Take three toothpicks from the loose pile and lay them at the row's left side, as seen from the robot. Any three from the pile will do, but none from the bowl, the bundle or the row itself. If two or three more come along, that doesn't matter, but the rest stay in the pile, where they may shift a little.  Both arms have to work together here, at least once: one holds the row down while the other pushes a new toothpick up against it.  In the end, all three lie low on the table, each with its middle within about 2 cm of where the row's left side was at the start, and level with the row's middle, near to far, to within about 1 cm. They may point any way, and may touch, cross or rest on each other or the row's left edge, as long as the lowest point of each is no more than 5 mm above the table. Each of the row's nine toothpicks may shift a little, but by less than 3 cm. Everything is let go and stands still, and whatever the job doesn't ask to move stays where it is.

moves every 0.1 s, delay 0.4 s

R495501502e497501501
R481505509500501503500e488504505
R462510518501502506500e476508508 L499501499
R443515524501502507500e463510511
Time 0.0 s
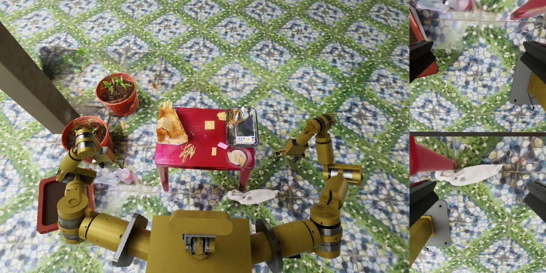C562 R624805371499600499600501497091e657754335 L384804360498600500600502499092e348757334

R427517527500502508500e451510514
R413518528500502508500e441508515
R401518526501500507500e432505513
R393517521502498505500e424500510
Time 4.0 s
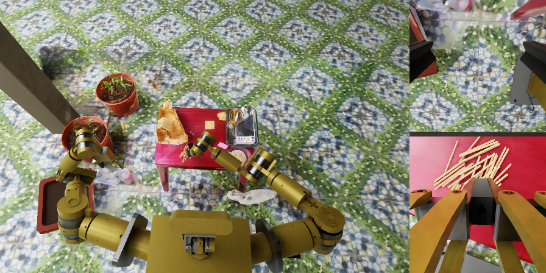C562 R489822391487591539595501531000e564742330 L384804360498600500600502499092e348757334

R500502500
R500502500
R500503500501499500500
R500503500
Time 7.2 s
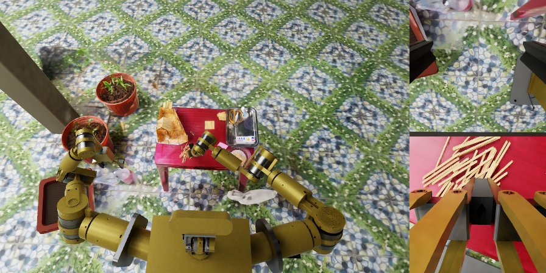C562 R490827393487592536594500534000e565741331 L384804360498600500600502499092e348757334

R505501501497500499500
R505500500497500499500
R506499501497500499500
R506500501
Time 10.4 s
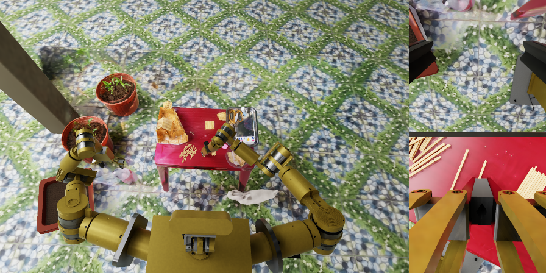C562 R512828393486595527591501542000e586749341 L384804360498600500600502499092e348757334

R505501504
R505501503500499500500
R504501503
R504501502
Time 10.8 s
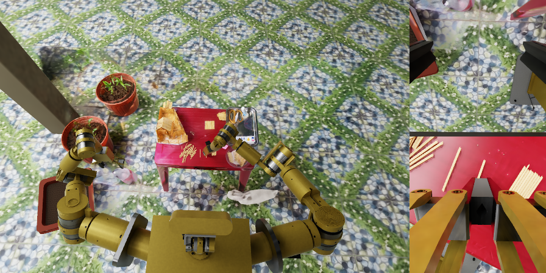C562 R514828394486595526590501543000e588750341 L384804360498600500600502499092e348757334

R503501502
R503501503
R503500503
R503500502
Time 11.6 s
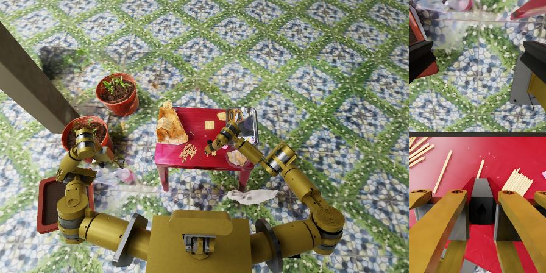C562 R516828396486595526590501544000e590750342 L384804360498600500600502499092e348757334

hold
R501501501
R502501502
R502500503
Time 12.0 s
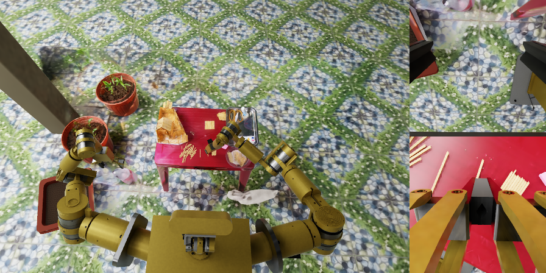C562 R517828397486595526590501545000e590749342 L384804360498600500600502499092e348757334

R502500503
R502500502
R502500501
hold
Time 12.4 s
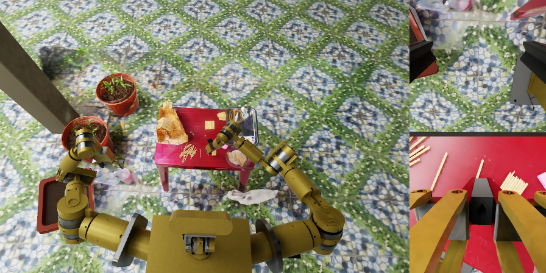C562 R517828397486595526589501545000e590749342 L384804360498600500600502499092e348757334

hold
hold
hold
hold
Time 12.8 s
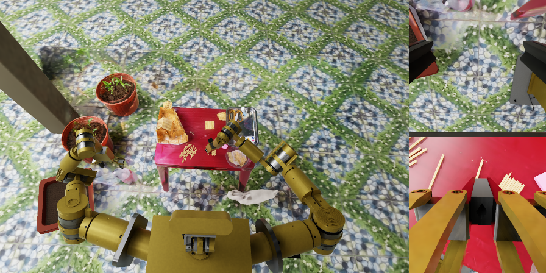C562 R518828398486595526590501544000e590749343 L384804360498600500600502499092e348757334

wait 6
R499496501
R498492503
R492492501
R487494498
R485496496
R486497496
R487497497
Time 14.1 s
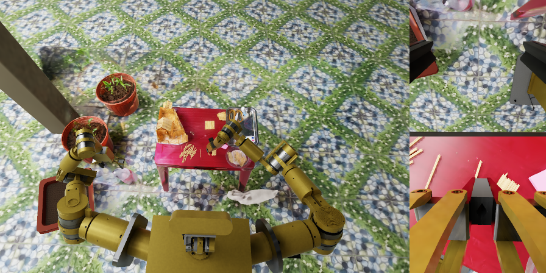C562 R518827399487596526590500544000e589748343 L384804360498600500600502499092e348757334

R488497497
R489497497
R494498498
R494498499
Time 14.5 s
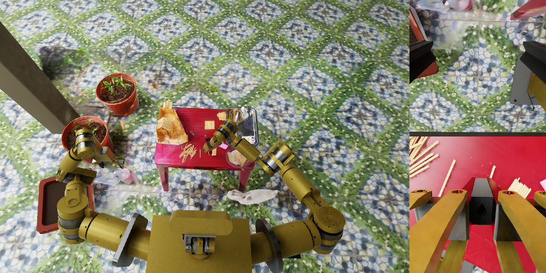C562 R513826397488596526590500544000e585746342 L384804360498600500600502499092e348757334

R493498499
R492497498
R493498498
R493498498
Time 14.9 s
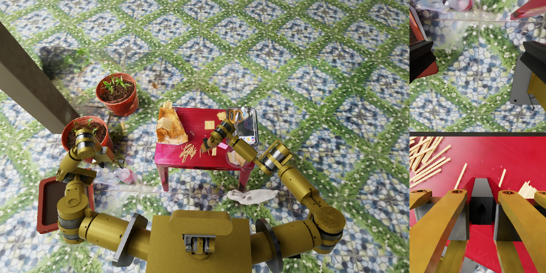C562 R511826397487596526590500544000e582744341 L384804360498600500600502499092e348757334

R494498498
R495498499
R497498500
R497500500
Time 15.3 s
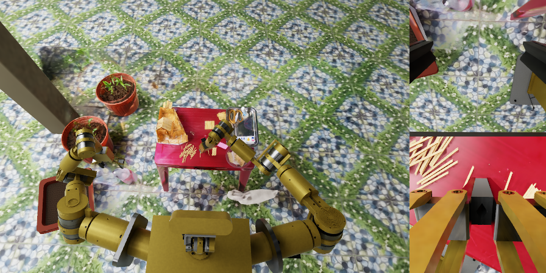C562 R508825396487596526590500544000e579743340 L384804360498600500600502499092e348757334

R496501499
R496501499
R496501499
R497501499
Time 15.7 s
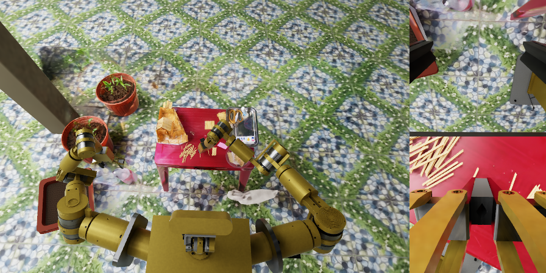C562 R507825396487596526590500544000e578742340 L384804360498600500600502499092e348757334

R497500499
R498500500
R498500500
R498501500
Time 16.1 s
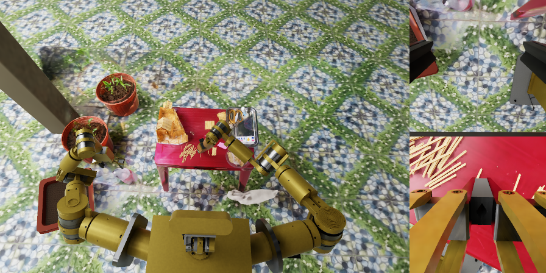C562 R505826396487596526590500544000e577742339 L384804360498600500600502499092e348757334

R497501499
R497501499
R497500499
R497500499
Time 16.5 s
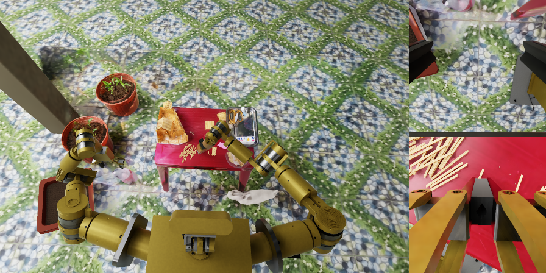C562 R505826396487596526590500544000e576742339 L384804360498600500600502499092e348757334

R497501500
R497501500e502497502
Re503497502
R500498501
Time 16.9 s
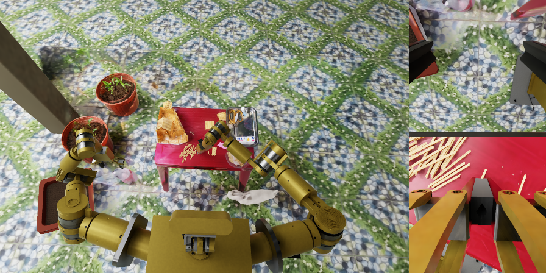C562 R504826395487596526590500544000e575741339 L384804360498600500600502499092e348757334

hold
hold
hold
hold
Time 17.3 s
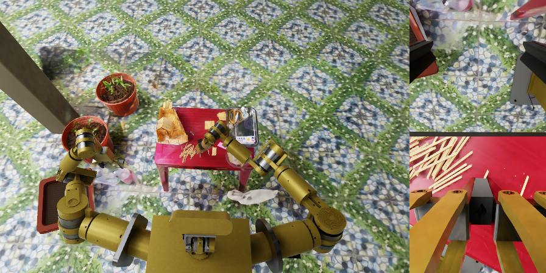C562 R504827396487596526590500544000e575740339 L384804360498600500600502499092e348757334

R498501501
R497503501
R497503500
R499502500
hold
R500501500
R499502500
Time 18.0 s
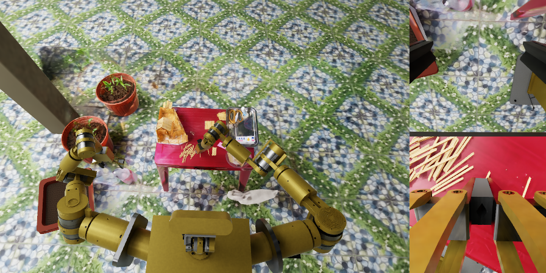C562 R503828396487596526590500544000e574740338 L384804360498600500600502499092e348757334

R500502501
R500502500
R499501500
R501501501500500501500
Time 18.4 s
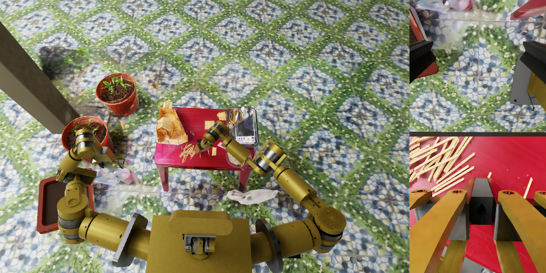C562 R502828396487596526590500544000e574740338 L384804360498600500600502499092e348757334

R503501502
R504502503
R504503503
R505502503
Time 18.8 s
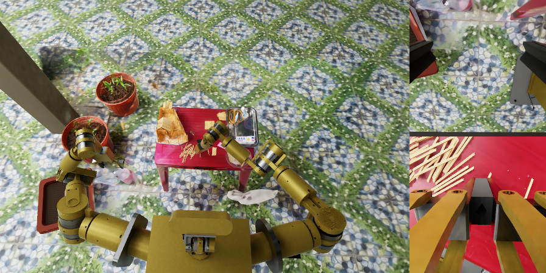C562 R502828396486596526589501545000e574740338 L384804360498600500600502499092e348757334

R507501503
R509501504
R511501506
R507501504
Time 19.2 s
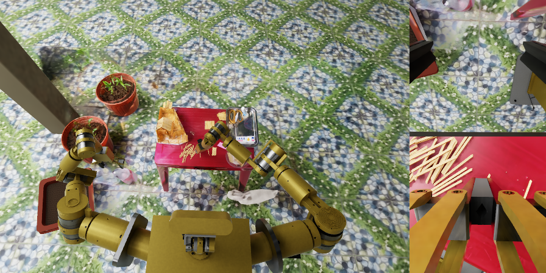C562 R503828397486595526590501544000e576741339 L384804360498600500600502499092e348757334

R507501503
R508501503
R507502504
R507502503
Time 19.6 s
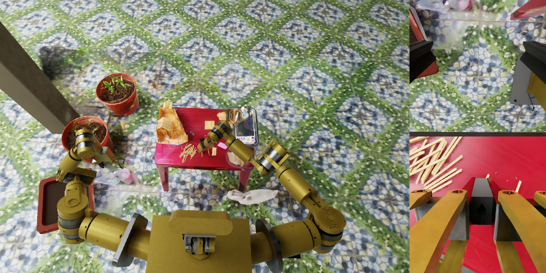C562 R506828399486595527590501544000e578742340 L384804360498600500600502499092e348757334

R508501502
R509501503
R506502502
R505502502
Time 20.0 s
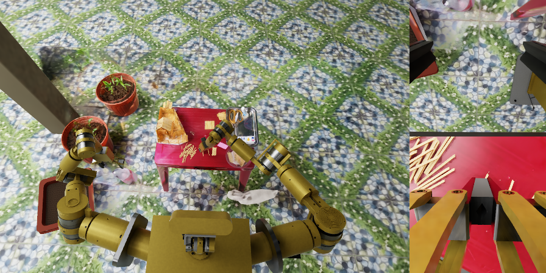C562 R508828399485595526589502545000e581743341 L384804360498600500600502499092e348757334

R506501501
R507501501
R506501501
R506502501
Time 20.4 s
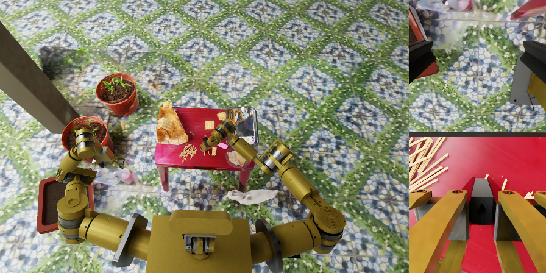C562 R510828400485595526589502545000e583744341 L384804360498600500600502499092e348757334

R505502501
R505501501
R505501501
R505501501
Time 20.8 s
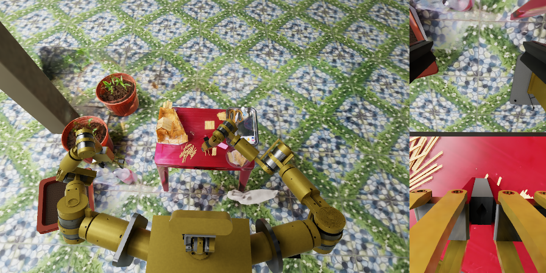C562 R512828400485595526589502545000e585745342 L384804360498600500600502499092e348757334

R504502500
R504502500
R504501500
R505501500
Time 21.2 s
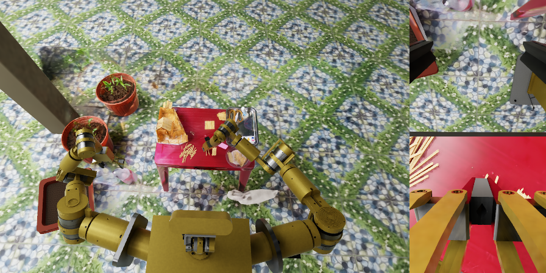C562 R513828400485595526589502545000e586745342 L384804360498600500600502499092e348757334

R504502500
R503501501
R504501500
R505501500
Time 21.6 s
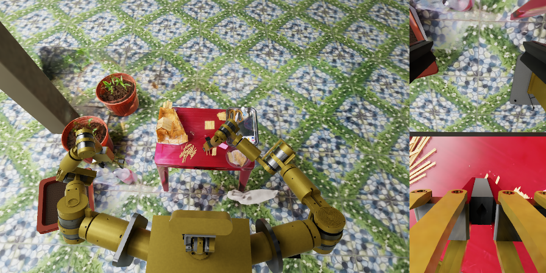C562 R514828400485595526589502545000e587746343 L384804360498600500600502499092e348757334

R504502500
R504502500
R503501500
R503501501
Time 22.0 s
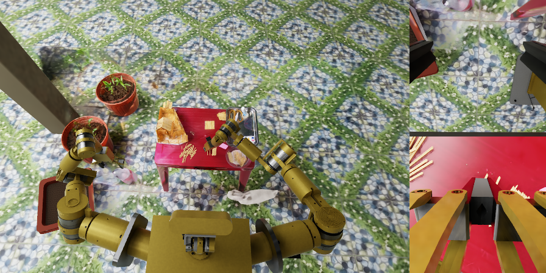C562 R515828400485595526589502545000e588746343 L384804360498600500600502499092e348757334

R502501501
R502501500
R502501500
R500500500
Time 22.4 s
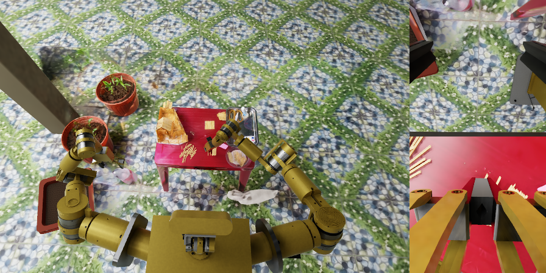C562 R516828400485595526589502545000e589746343 L384804360498600500600502499092e348757334

hold
R500500499
hold
hold
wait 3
